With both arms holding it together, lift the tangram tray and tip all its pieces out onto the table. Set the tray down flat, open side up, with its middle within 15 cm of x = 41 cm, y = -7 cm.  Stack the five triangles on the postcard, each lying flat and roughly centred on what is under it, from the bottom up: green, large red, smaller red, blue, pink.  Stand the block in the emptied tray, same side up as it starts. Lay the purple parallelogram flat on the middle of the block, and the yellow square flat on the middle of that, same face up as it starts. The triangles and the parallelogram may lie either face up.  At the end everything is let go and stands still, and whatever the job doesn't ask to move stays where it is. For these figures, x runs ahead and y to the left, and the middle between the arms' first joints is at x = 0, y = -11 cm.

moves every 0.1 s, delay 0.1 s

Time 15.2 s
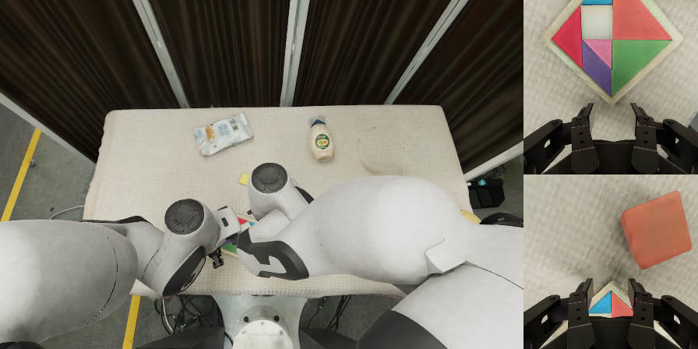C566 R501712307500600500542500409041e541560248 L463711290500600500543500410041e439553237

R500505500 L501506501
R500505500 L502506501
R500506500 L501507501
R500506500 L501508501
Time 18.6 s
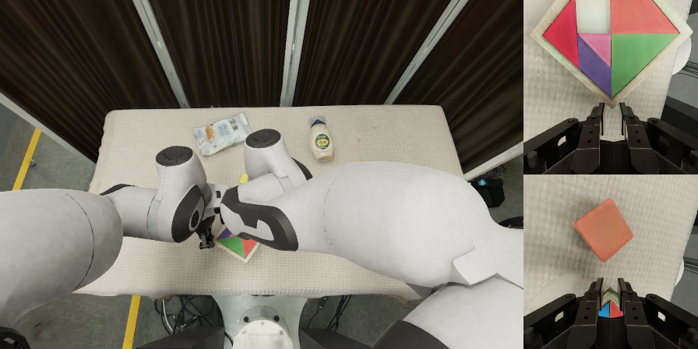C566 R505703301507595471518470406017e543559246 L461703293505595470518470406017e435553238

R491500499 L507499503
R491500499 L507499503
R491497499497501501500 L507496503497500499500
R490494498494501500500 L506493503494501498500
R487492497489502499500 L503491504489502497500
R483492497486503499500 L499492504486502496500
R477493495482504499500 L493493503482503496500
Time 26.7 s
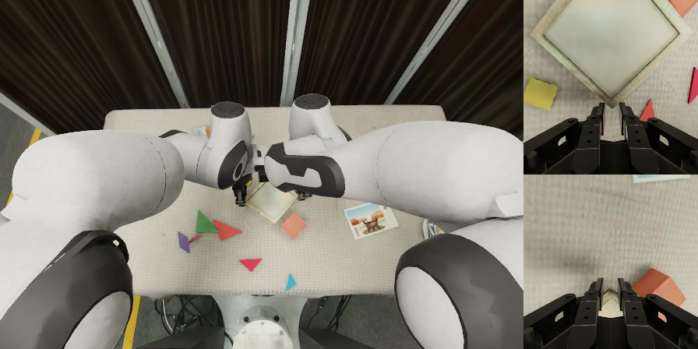C566 R526704326503597475509475404017e554565257 L482705323501597474509474404017e445565258

R495509508511500502500 L512506509512500500500
R493507505508500501500 L510506506508500500500
R492507507508500502500 L509505508508499500500
R493509507508500501500 L510508507508499500500
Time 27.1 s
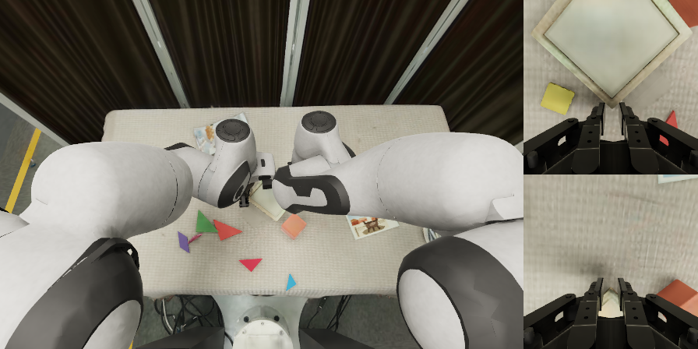C566 R528709330501600493510493401017e554564256 L484709327500600492509492401017e447565257

R493507502504500501500 L510506502504500500500
R490505502 L508503503
R490505501 L507503502
R491508501 L508506502
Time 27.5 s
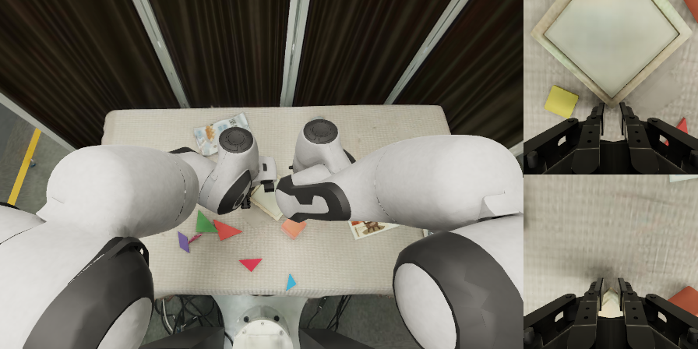C566 R528712332501600500510500400017e553565257 L484712328499600498510498401017e449566258

R491507501 L509505502
R491505502 L509503503
R491505501 L508503502
R491504501 L508503502
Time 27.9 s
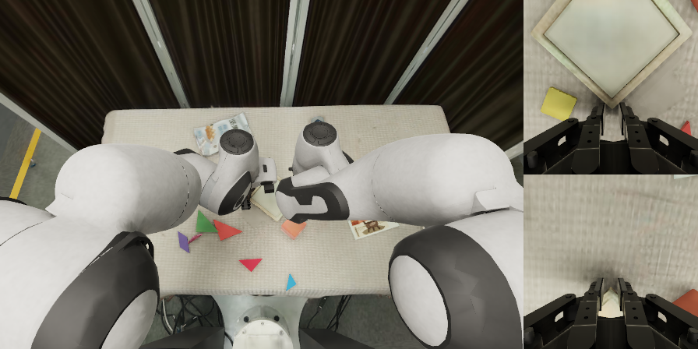C566 R528714332501600500510500400017e553566259 L484714328499600498510498401017e449567259

R491502501 L508501502
R491500501 L508498502
R491500500 L508498501
R491500500 L508498501
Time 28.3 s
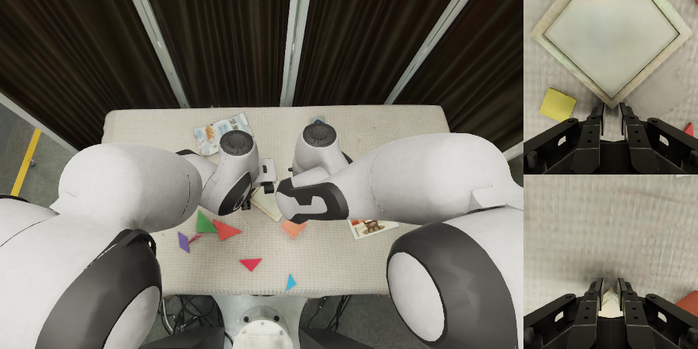C566 R528715332501600500510500400017e553567259 L484715328499600498510498401017e450568260

R491500500 L508498501
R491500500 L508498501
R491500500 L508498501
R491500500500500501540 L508498501501500499525
R491500500500500501540 L508498501501500499525
R492500500500500501540 L507499501501500499522
R496501500500500500532 L503500500500500500513
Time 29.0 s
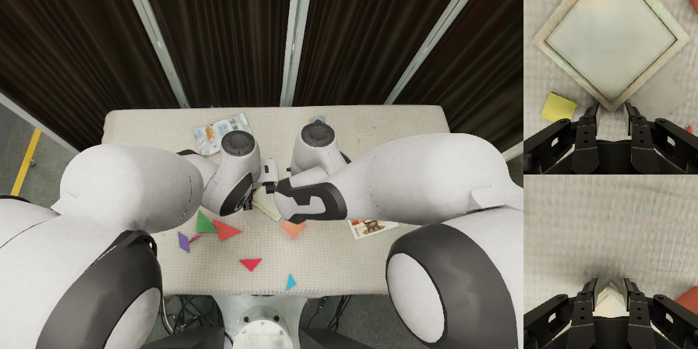C566 R527715332500600500510500400034e553567259 L486715328500600499510499400033e450567259

R500501501501500500523 L499500500500500500505
R502501501501500500514
R501500500500500500505
hold
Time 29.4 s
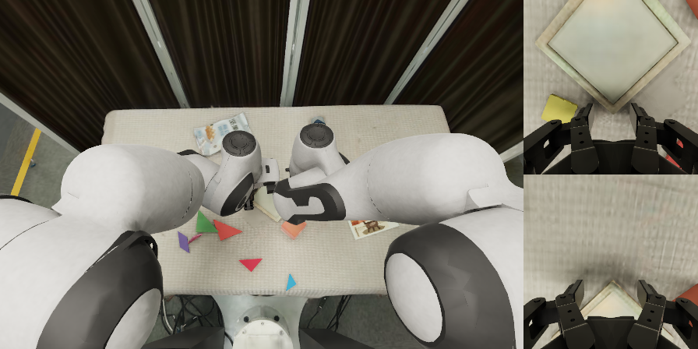C566 R526715332500600501510501400061e553567259 L486714328500600499510499401042e450568259

hold
hold
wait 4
R498490499 L498495500
R497480499500501500500 L496490499
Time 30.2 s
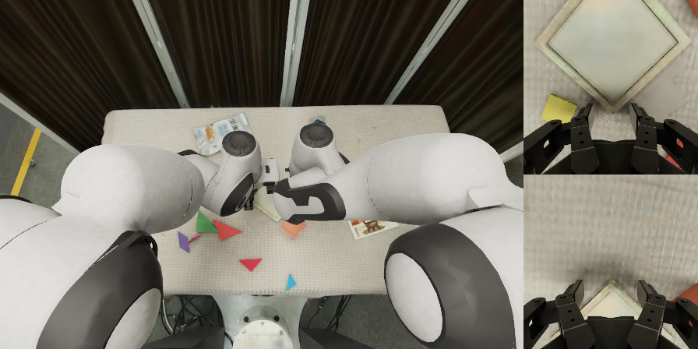C566 R526714332500600500510500400061e552567259 L486714328500600499510499400042e450567259

R490474496500506500500 L489485496
R485476493500509500500 L484485494
R476482491500509500500 L476486492
R473484490500509499500 L471486490
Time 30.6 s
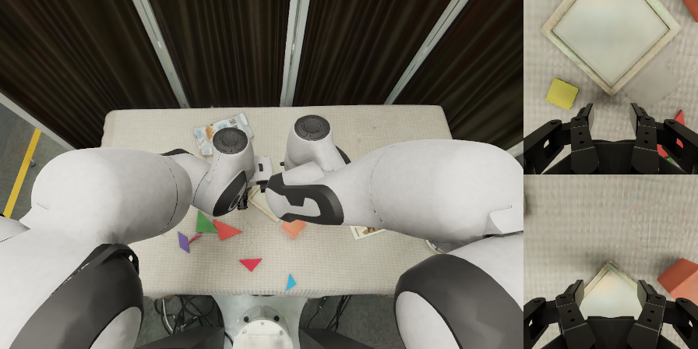C566 R522706331500600500502500400061e551562253 L482709327500600500510500400042e447564255

R470487489500509499500 L468487488
R469490489500510500500 L469488489
R469494490500510500500 L470490490
R469495490500509500500 L469490490
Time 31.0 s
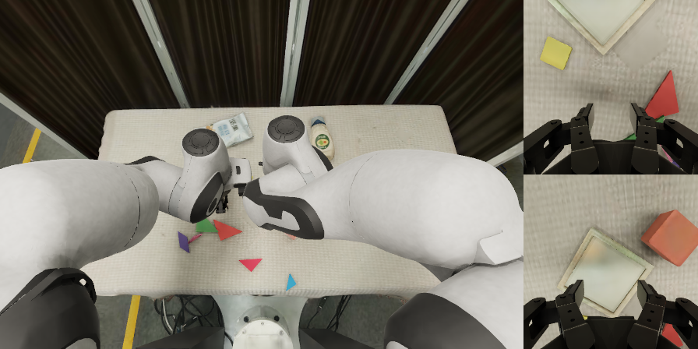C566 R508700326500600500486500401061e546560248 L467704323500600499510499400042e441558248

R467496490500509500500 L468491489
R468498490500510500500 L468492489
R468500490500510499500 L469493490
R468501491500509499500 L469493490
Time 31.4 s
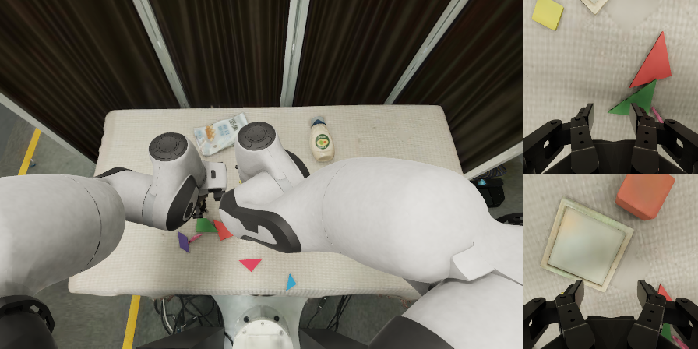C566 R494698321500600500472500404061e542560247 L454700319500600499510499400042e437554241

R468502491500509500500 L468493490
R469503491500510500500 L468493489
R468505491500510500500 L468493489
R467505491500509499500 L468493489
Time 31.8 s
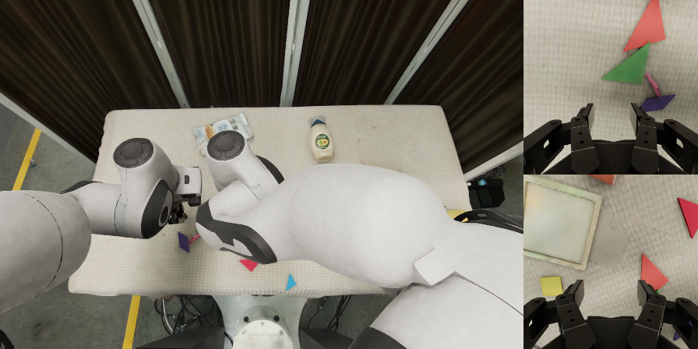C566 R480699317500600500458500409061e537561247 L440697314500600499510499400042e433552235

R468505492501509499500 L468494489
R469506492501510499500 L467495490
R472507492501510500500 L468495490
R475507494500509500500 L468495490
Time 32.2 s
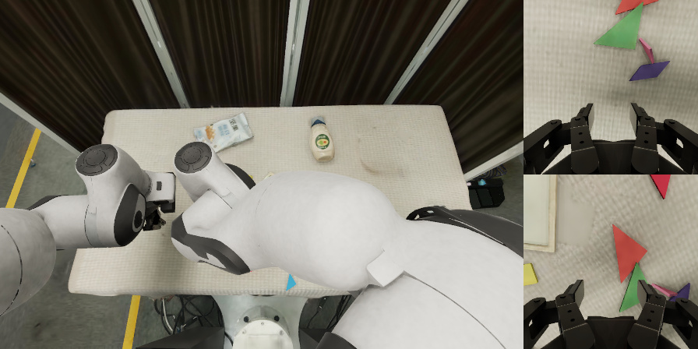C566 R467701313500600500447500415061e531564248 L428695311500600499510500400042e431550230

R480506496500509500500 L468495489
R481506496500510499500 L467495489
R483506496500510499500 L470496490
R484506497501509500500 L474496491
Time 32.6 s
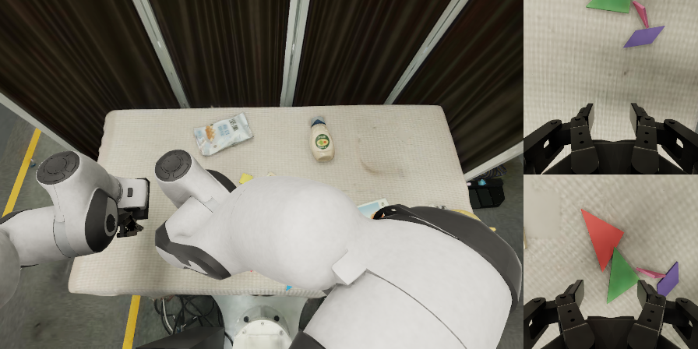C566 R457704310500600499434500425061e526567250 L412693306500600500510500401042e428549225

R488506498501507500500 L478497493
R490506498501506500500 L480498494
R494504499500503500500 L488499496
R496505501 L491499497
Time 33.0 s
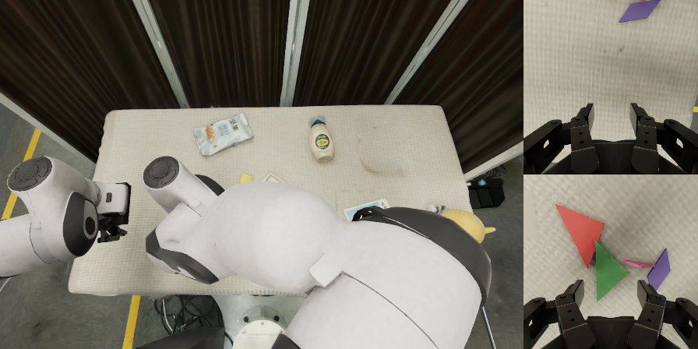C566 R452706308500600500427500432061e522569250 L403692303500600500510500401042e426549223

R497506501 L490499497
R496505500 L489499496
R497502500 L491499497
L494499498
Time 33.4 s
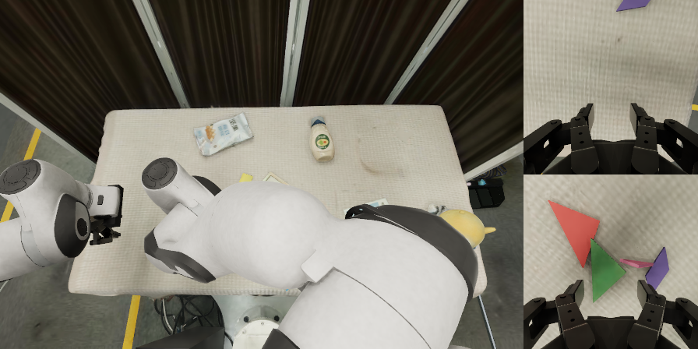C566 R451707308500600499427500432061e521570251 L399692302500600500510500400042e426549223

L493499497
L494499498
L495499498
L494500498
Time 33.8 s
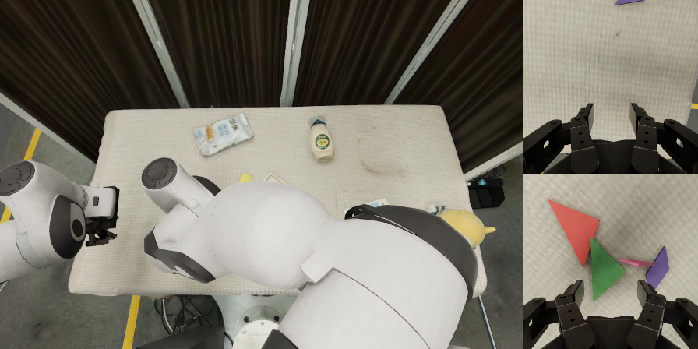C566 R451707308500600499427500432061e521571251 L397692301500600500510500400042e425549222

L493500498
Re496499496 L496500499
Re496499496
hold
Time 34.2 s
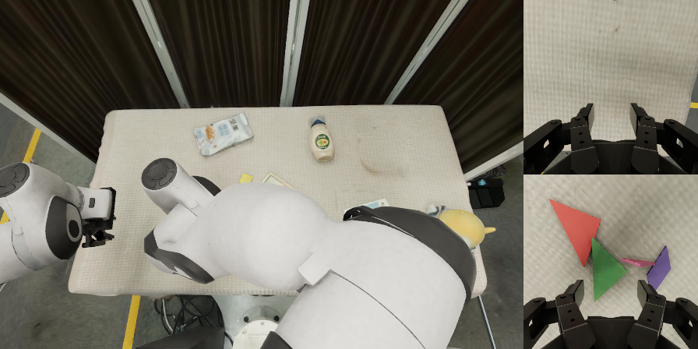C566 R451708308501600500426500432061e520571250 L395692300500600500510500400042e425549222

hold
hold
hold
hold
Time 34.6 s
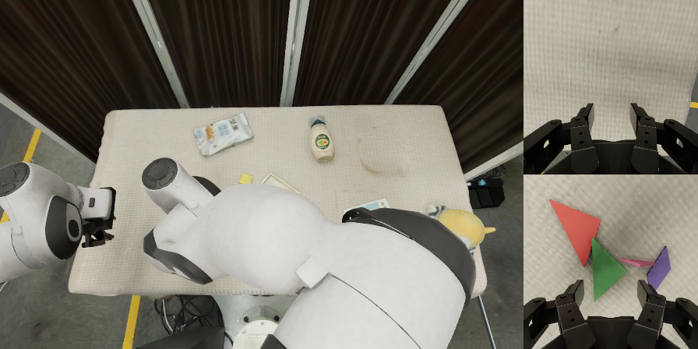C566 R451707308500600500427500432061e520570250 L395692300500600499510499400042e425549222

hold
hold
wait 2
R502505500
R503509500
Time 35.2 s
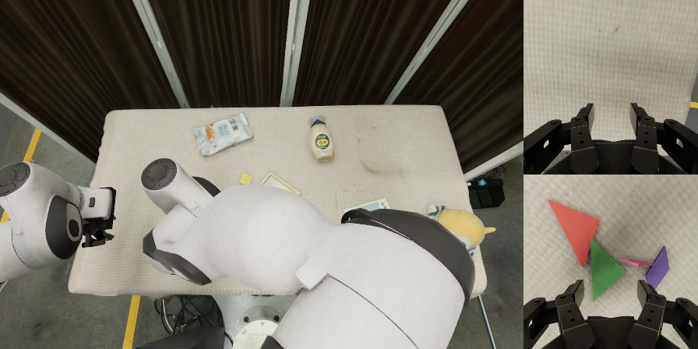C566 R451708308500600500427500432061e520571250 L395692300500600499510499400042e425549223

R502513500
R499513501
R499510501
R499508501
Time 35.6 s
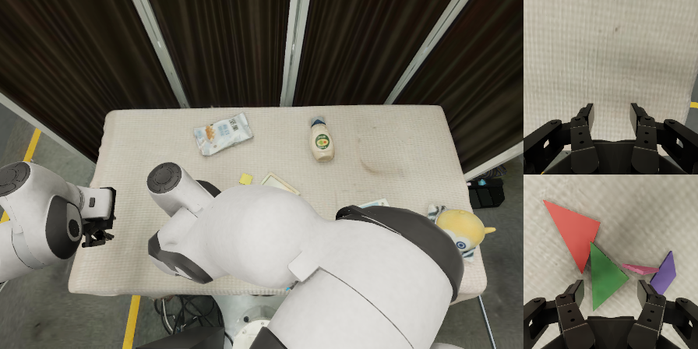C566 R452712308500600499426500432061e519572251 L395692300500600499510499400042e425549223

R499507501
R499508501
R499508502
R499507502
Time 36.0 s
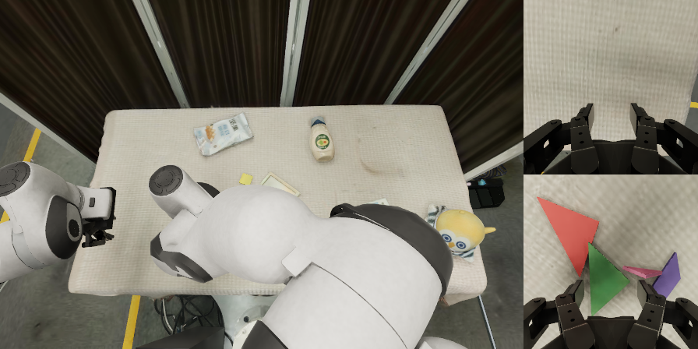C566 R452715308500600499427500432061e518574252 L395692300500600499510499400042e425549223

R499503501
hold
hold
hold
hold
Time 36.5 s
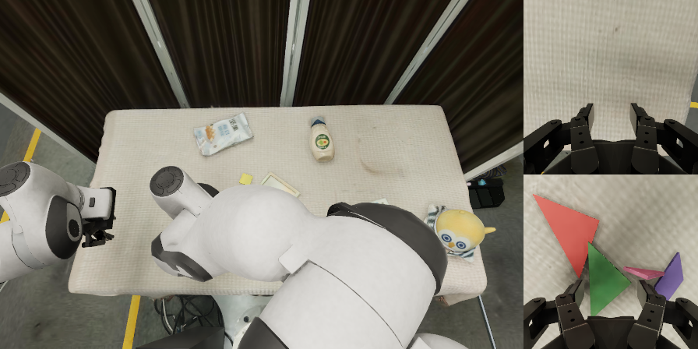C566 R451716308500600499427500432061e517575253 L395692300500600499510499400042e425549223

hold
hold
hold
R500501500500499500460
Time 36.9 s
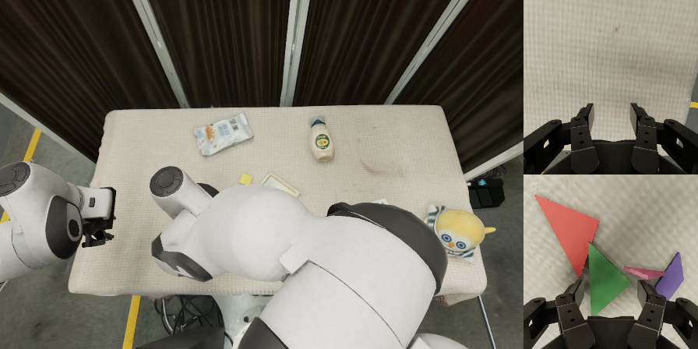C566 R451716308500600500427500432061e517575253 L395692300500600499510499400042e425549223

R500501500500499500460
R500501500500500500460
R500500500500500500460
R508482500500500500460
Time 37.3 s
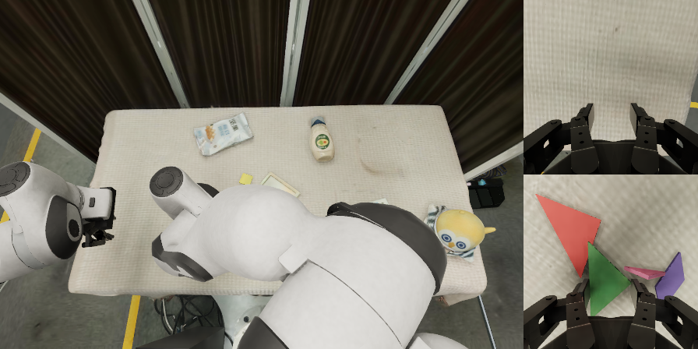C566 R451716308500600500427500432045e518574252 L395692300500600499510499400042e425549223

R517464500500500500460
R534458499500499500460
R543467497
R542485497
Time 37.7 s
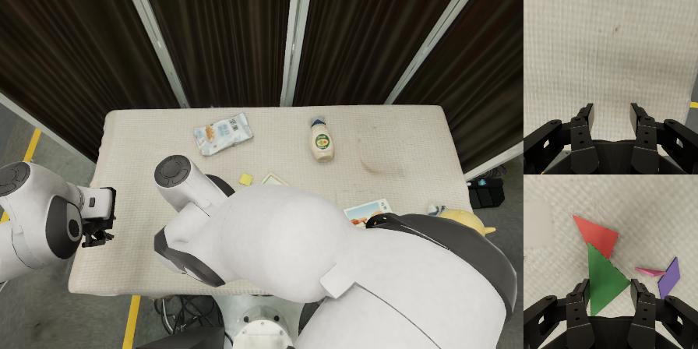C566 R461703309501600501427501431045e525566247 L395692300500600499510499400042e425549223

R535490499
R530490499
R533491498499499500490
R535493499
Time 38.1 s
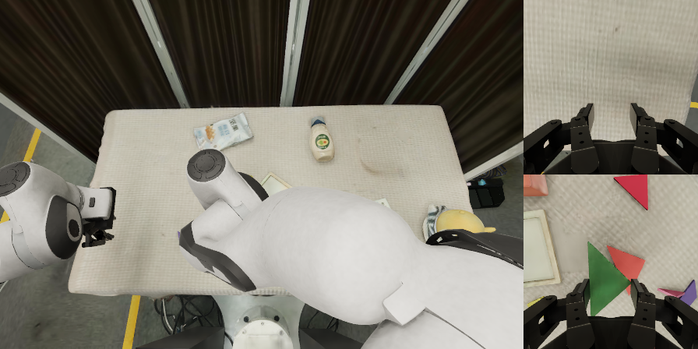C566 R474699309501600500427501431045e532560242 L395692300500600499510499400042e425549223

R535494499
R534495499500499500490
R535496499
R535497499
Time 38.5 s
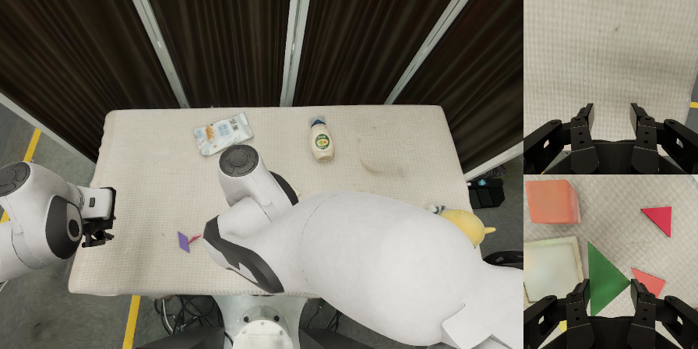C566 R491697309501600500428501431045e539556238 L395692300500600499510499400042e425549223

R535498499501499501490
R534498499
R534499498
R535500500
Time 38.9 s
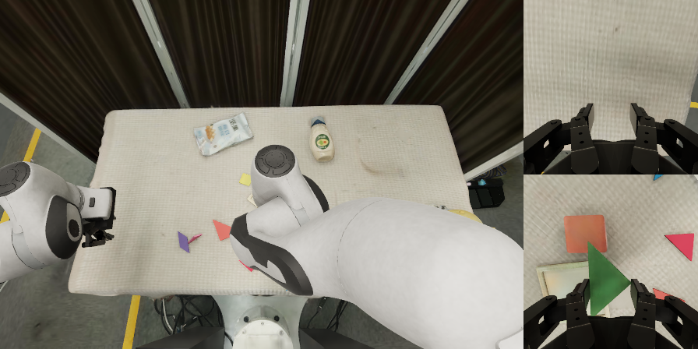C566 R504696309501600501429501430045e543554234 L395692300500600499510499400042e425549223

R535500500500499500490
R535501499
R534501499
R534502499500499500490
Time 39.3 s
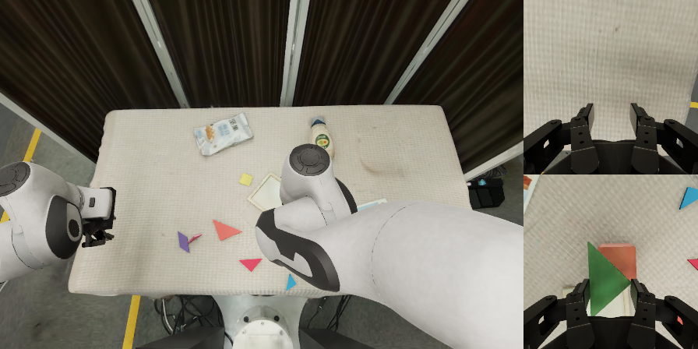C566 R519696309501600500429501430045e547552232 L395692300500600499510499400042e425549223

R534502499
R534503500
R534504500500499501490
R534504499
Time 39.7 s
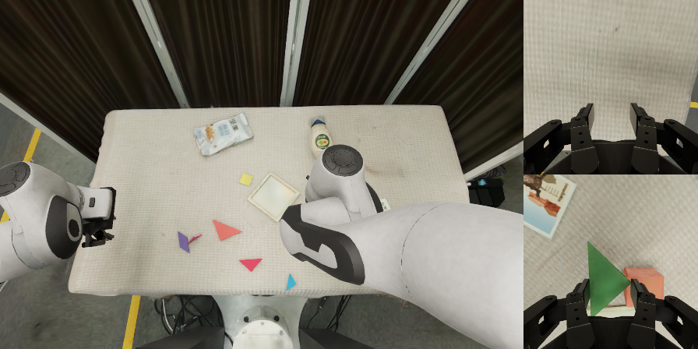C566 R533698309501600500429501429045e551552231 L395692300500600499510499400042e425549223

R534505499
R533506500500498500490
R533508500
R533509500
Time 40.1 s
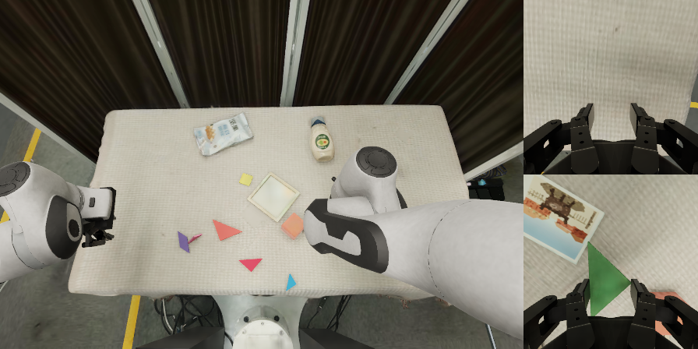C566 R550700309501600500431500428045e554552233 L395692300500600499510499400042e425549223

R533510500
R532510500
R529511501500499500490
R525510501
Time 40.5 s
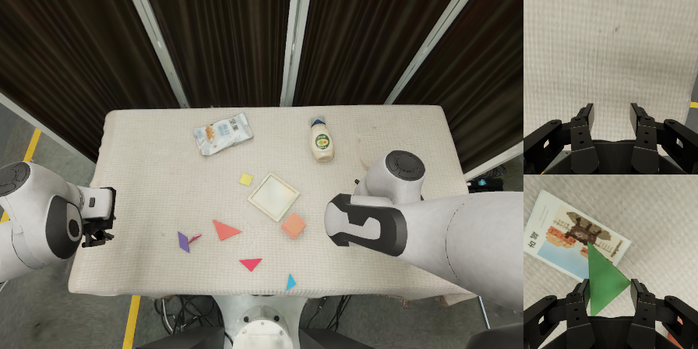C566 R564705309501600500431500428045e557554237 L395692300500600499510499400042e425549223

R520510501500498500490
R517510500
R510506501
R507506501
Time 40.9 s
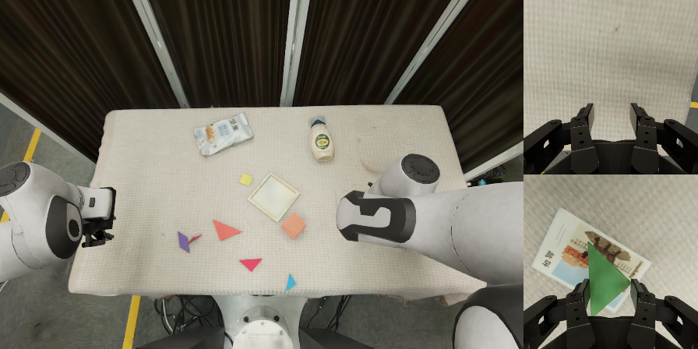C566 R572709310501600500432500426045e559556242 L395692300500600499510499400042e425549223

R507506501
R508507499
R506507500
R502505501
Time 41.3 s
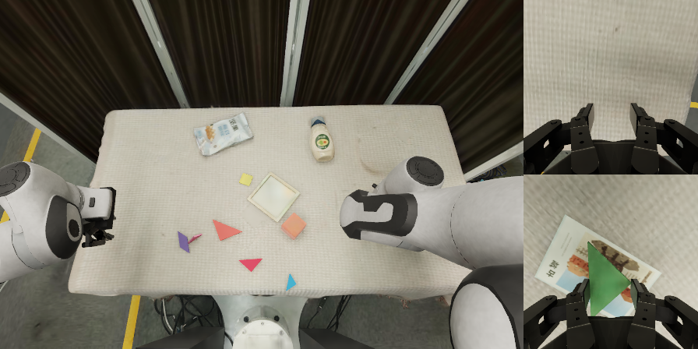C566 R575711310501600500432500426045e560557244 L395692300500600499510499400042e425549223

R502506501
R503504500500499501490
R502504500
R501505500
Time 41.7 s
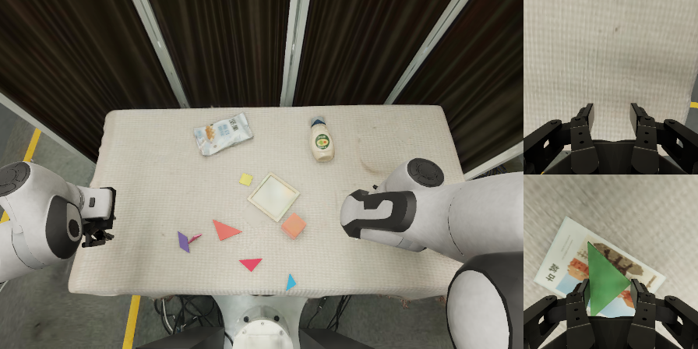C566 R576713310500600500433500426045e561558247 L395692300500600499510499400042e425549223

R500507500
R500504500
hold
hold
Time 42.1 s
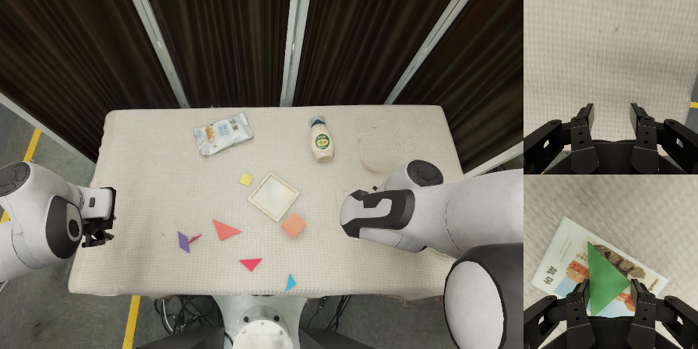C566 R577715310500600500433500426046e561559248 L395692300500600499510499400042e425549223

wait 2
R499500500500500500516
R500500500500500500516
R500500500500500500516
R500500500500500500510
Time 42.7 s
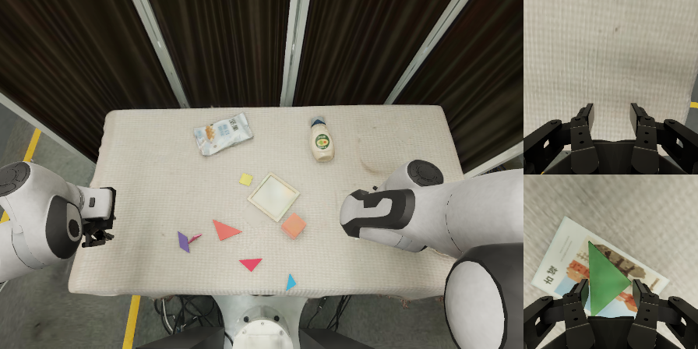C566 R577715310500600500433500426055e561559248 L395692300500600499510499400042e425549223

hold
hold
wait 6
R496490500
R492480499
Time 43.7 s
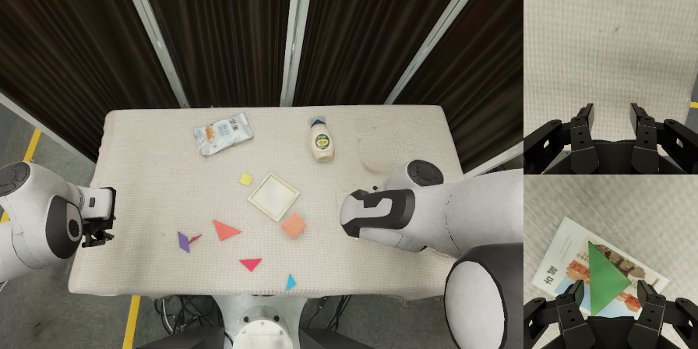C566 R577715310500600500433500426061e561559247 L395692300500600499510499400042e425549223

R483475497500498500500
R478479496
R472485496499498499500
R470486497499497499500
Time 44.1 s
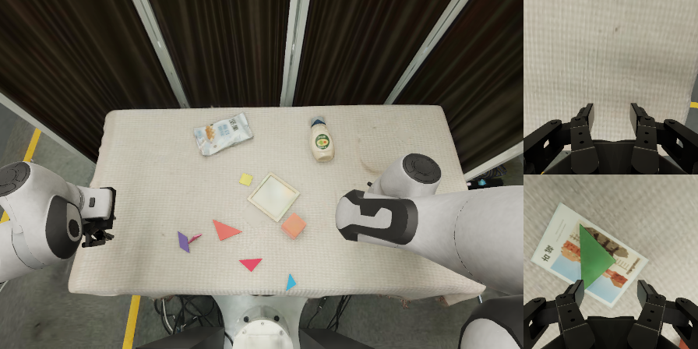C566 R569706309500600500435500424061e559554239 L395692300500600499510499400042e425549223

R468487496
R468490496500498500500
R467493496500497500500
R467493497500498500500
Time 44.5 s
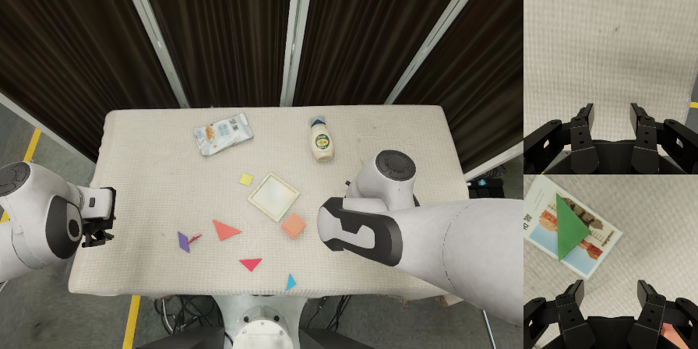C566 R555701308500600500438500421061e555552233 L395692300500600499510499400042e425549223

R467493496500498500500
R467494496500497499500
R466496496
R467497497500498500500
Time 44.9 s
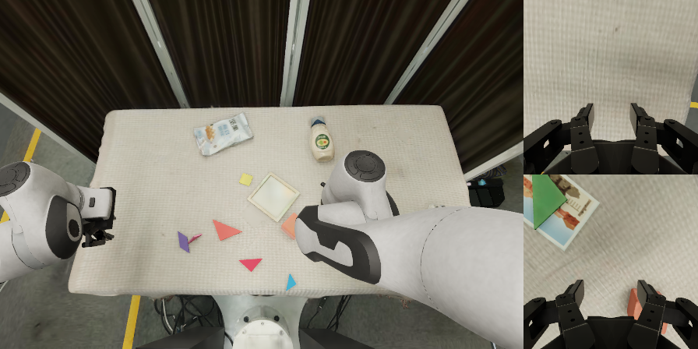C566 R542699307500600500441500419061e553551230 L395692300500600499510499400042e425549223

R467497498500497500500
R467497497
R465498497499498500500
R466500498499497500500
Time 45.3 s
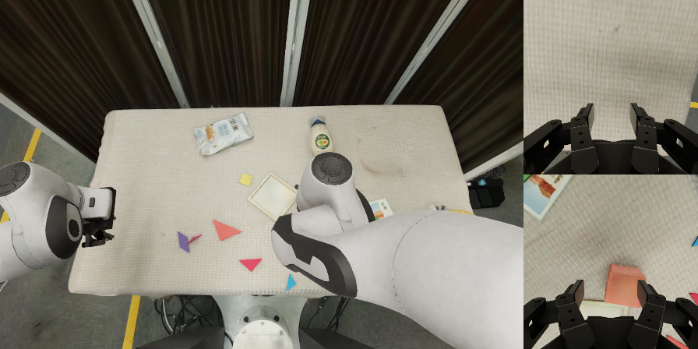C566 R527698306500600501444501417061e550551230 L395692300500600499510499400042e425549223

R467501498500498500500
R466501498500498499500
R466502497500498499500
R466503499500498500500
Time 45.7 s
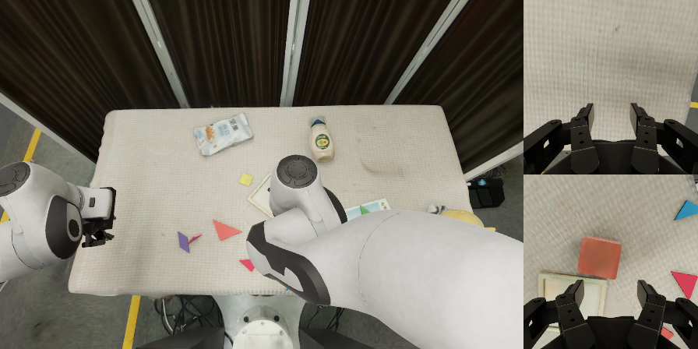C566 R513698305500600501447500415061e546552231 L395692300500600499510499400042e425549223

R467504499500498500500
R467503498500498500500
R466504498500497499500
R467505498
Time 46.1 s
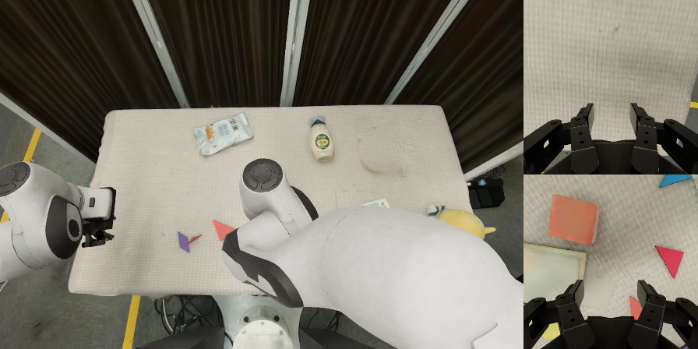C566 R498699304500600501450500413061e542554235 L395692300500600499510499400042e425549223

R467508499500498499500
R467509498500497500500
R471509499500498500500
R475509500500498500500
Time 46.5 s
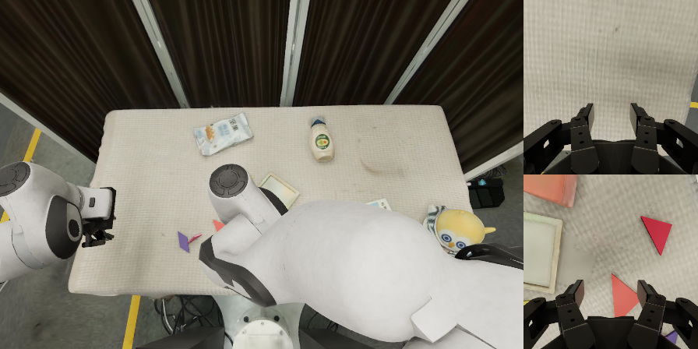C566 R483702302500600500454500411061e536557239 L395692300500600499510499400042e425549223

R480509500500497499500
R482510500
R490505500
R493506501500498500500
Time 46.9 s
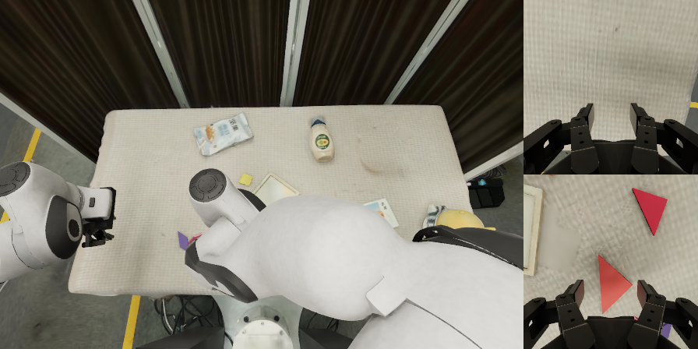C566 R474706302500600500457500410061e531561243 L395692300500600499510499400042e425549223

R494506501
R493507500
R494507500500499499500
R496506501
